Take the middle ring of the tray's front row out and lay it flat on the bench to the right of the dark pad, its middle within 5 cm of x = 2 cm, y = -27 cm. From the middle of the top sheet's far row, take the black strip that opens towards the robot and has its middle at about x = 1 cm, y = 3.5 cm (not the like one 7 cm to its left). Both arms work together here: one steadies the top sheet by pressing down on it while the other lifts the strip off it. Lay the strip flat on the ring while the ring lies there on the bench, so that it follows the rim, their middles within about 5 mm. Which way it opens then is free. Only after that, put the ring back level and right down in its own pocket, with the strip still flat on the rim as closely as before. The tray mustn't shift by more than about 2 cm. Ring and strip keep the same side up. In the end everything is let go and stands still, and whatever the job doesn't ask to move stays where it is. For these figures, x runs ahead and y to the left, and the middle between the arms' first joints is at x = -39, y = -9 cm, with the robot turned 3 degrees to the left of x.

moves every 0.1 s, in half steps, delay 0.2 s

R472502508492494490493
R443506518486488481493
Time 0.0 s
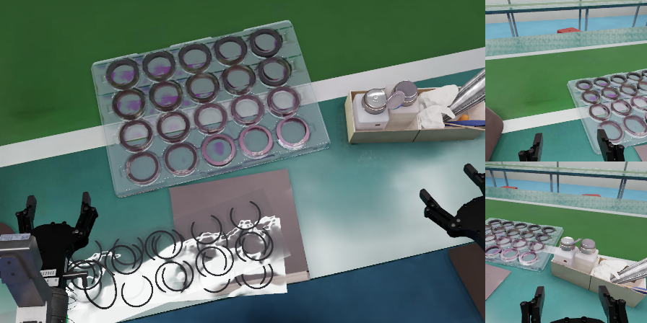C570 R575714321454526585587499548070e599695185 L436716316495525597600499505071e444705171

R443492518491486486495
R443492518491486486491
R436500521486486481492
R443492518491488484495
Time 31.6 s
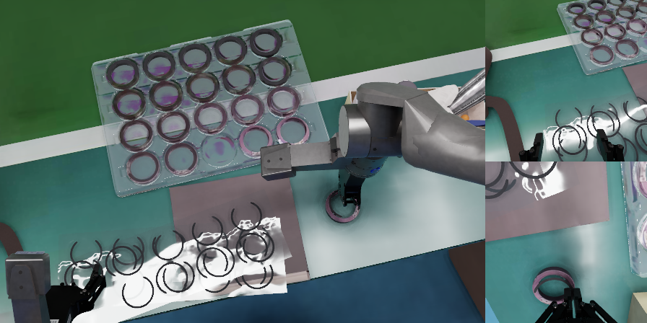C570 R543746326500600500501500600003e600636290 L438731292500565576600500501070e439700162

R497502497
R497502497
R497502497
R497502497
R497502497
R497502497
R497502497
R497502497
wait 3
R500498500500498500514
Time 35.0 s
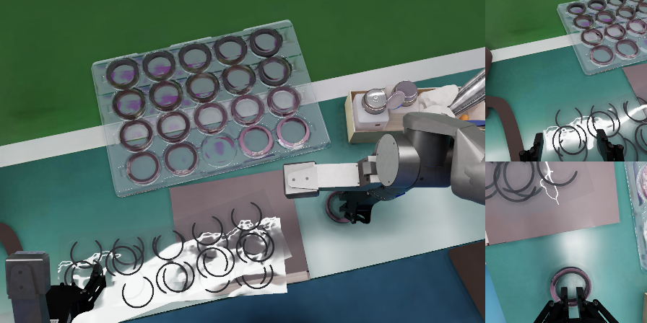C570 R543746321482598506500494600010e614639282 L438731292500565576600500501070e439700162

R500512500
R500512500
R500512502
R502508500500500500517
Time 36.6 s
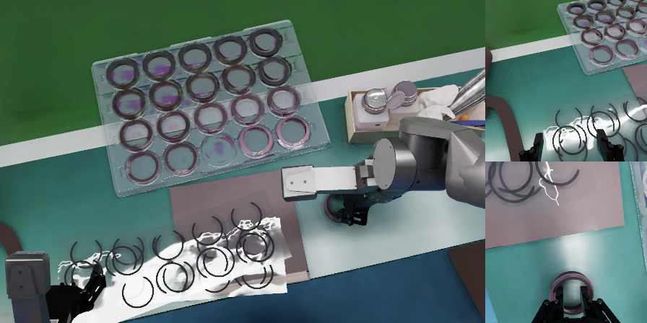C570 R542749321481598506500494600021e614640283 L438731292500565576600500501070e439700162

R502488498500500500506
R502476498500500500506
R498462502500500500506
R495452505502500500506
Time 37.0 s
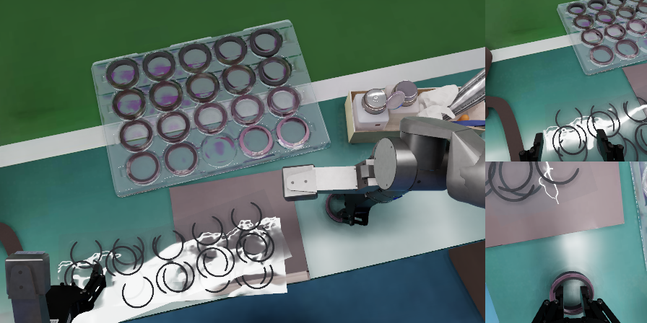C570 R542747320481598506500494600021e614639283 L438731292500565576600500501070e439700162

R469462520502506500506
R444476531502512500506
R449488528502510500506
R450496522500510500506
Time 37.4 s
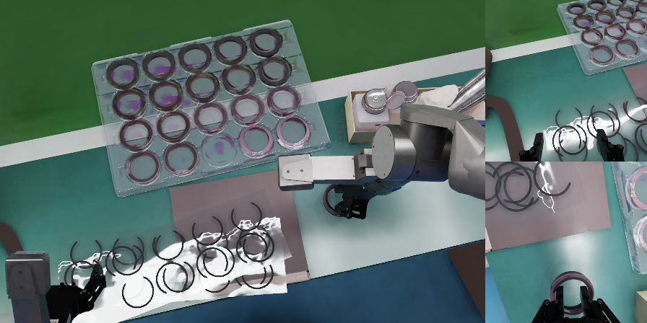C570 R539741322482598506503494600021e613637283 L438731292500565576600500501070e439700162

R443500529500512498506
R432500532500510500506
R430500532500512500506e442528524
R434500533500514500506e440528522
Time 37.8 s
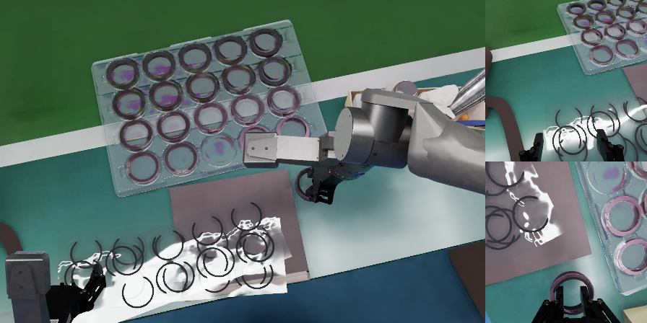C570 R528740328482598508512494599021e603640289 L438731292500565576600500501070e439700162

R431500528500512500506
R432500530500512500506
R430498530500514500506
R434500531502514500506
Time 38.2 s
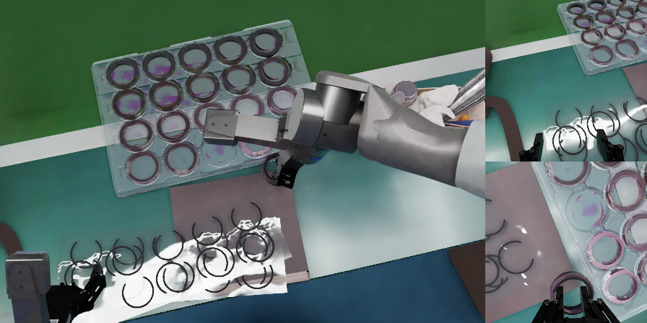C570 R514740334483598509521494598021e591644293 L438731292500565576600500501070e439700162

R437502527502512500506
R446502523500510500506e433500506
R455502519500508500506e442494504
R469498522502506498506
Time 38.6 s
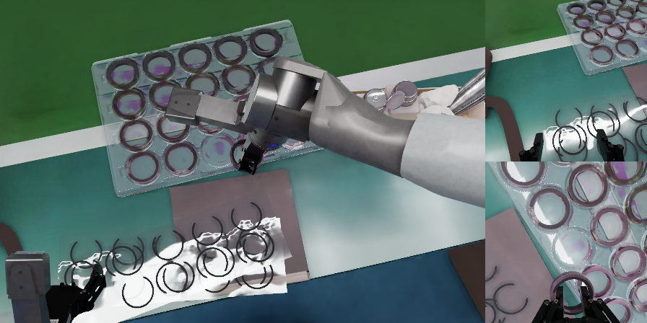C570 R502740340484598511530494595021e578648295 L438731292500565576600500501070e439700162

R476498517500506498506
R481504510500502500506
R485508505500500500506
R489510506500500500506
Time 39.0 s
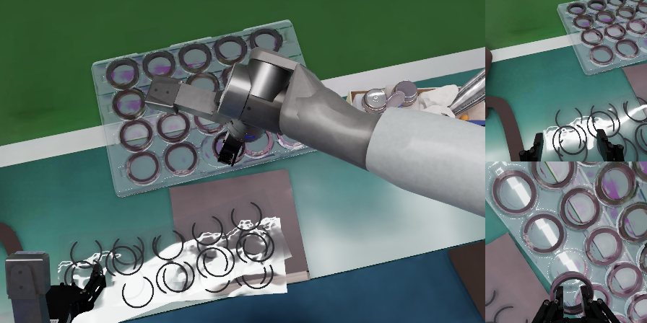C570 R495740344484598512534494594021e569648295 L438731292500565576600500501070e439700162

R489510506500500500506e476490499
R489510504500500498506e476490499
R492504510503500497506
R492502509502500500506
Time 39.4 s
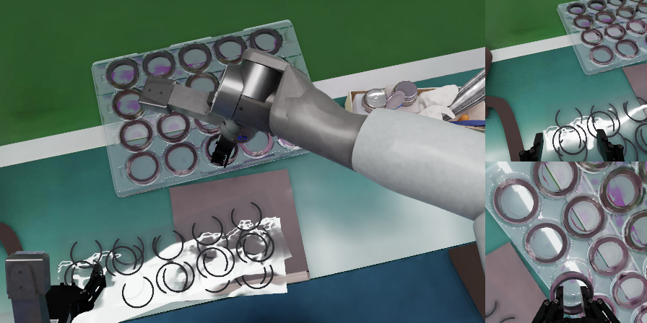C570 R493743344484598511534495594021e565648295 L438731292500565576600500501070e439700162

R497502503500500500506
R500502500500500500506
R500500502500500498506
R500500500500500498506
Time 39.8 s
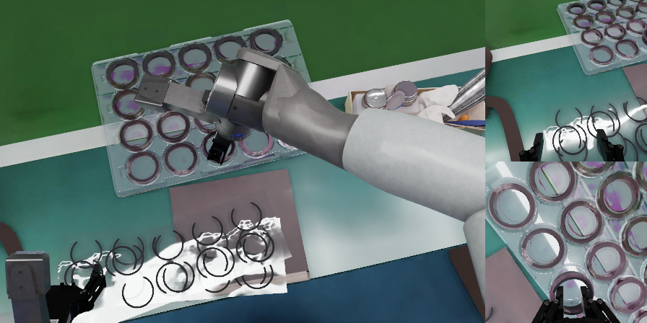C570 R492743345484598512535494594021e562648295 L438731292500565576600500501070e439700162

R500500500500500500506
R500500500500500500506
R500500498500500500506
R500506498500500500506
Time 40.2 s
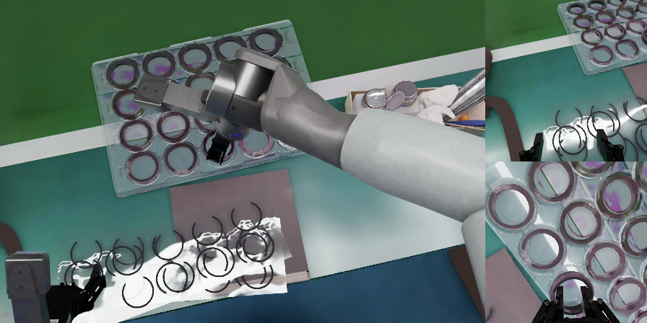C570 R491743345485598512535494594021e562648295 L438731292500565576600500501070e439700162

R502512498500500500506
R502510500500500500506
R502510502500500500506
R502514502500500500506
R500512500500500498506
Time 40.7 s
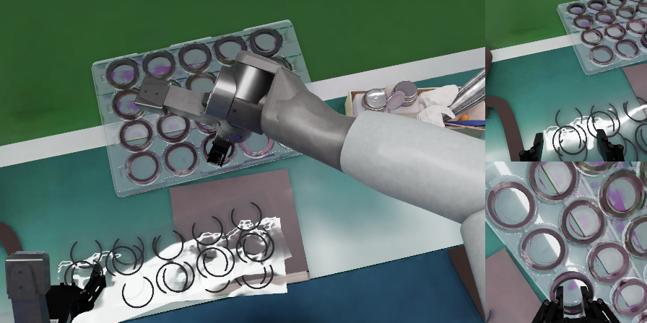C570 R491745345484598512535494594021e562649294 L438731292500565576600500501070e439700162

R500512498500500498506
R498512500500498500506
R502510500500500500506
R502504500500500500506
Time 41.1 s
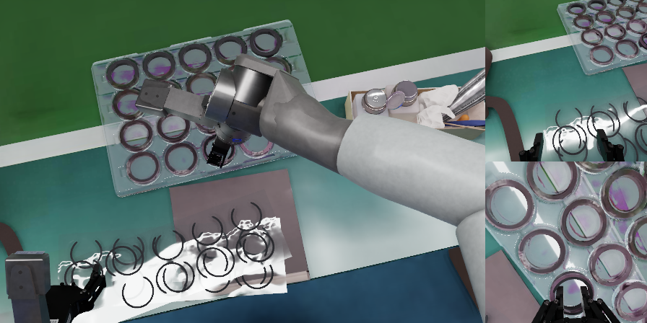C570 R491747345484598512534494594021e561650294 L438731292500565576600500501070e439700162

R500502500500500500506
R500502500500500498506
R502502500500500498506
R500502498500500500506
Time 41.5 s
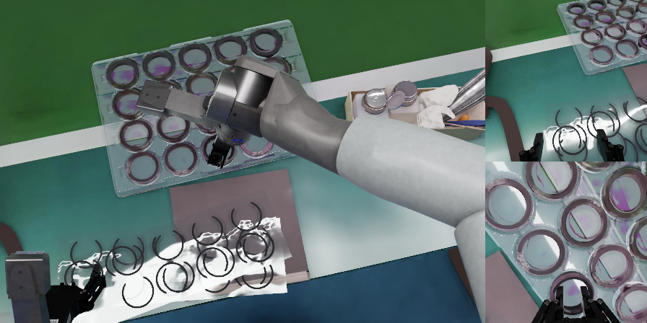C570 R491748345484598512534494594021e561650294 L438731292500565576600500501070e439700162

R502502498500500500488
R502502498500500500488
R502500498500500500492
hold
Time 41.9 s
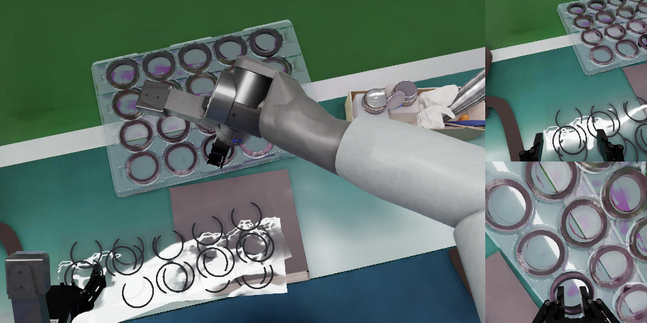C570 R491748345484598512534494594012e561651294 L438731292500565576600500501070e439700162

hold
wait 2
R500486500
R500474500
R502460502
